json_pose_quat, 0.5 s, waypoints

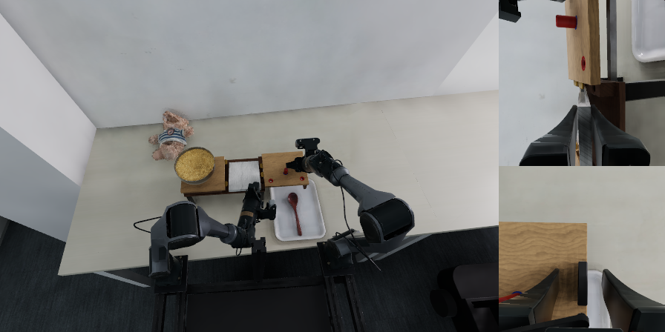R 312 -231 156, 51 -2 -86, -4 -100 0, 46. L 240 -36 144, 92 -28 -26, -26 1 -96, 12. Camera -185 5 1000, 52 -2 -86, -9 -100 -3
{"right": {"position": [0.312, -0.231, 0.156], "rotation": [0.005, 0.964, -0.019, 0.266], "gripper": 0.046}, "left": {"position": [0.240, -0.036, 0.144], "rotation": [0.346, -0.494, 0.620, -0.502], "gripper": 0.012}}

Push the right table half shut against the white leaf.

{"right": {"position": [0.311, -0.232, 0.154], "rotation": [0.008, 0.965, -0.016, 0.261], "gripper": 0.045}, "left": {"position": [0.259, -0.035, 0.135], "rotation": [0.353, -0.487, 0.616, -0.509], "gripper": 0.000}}
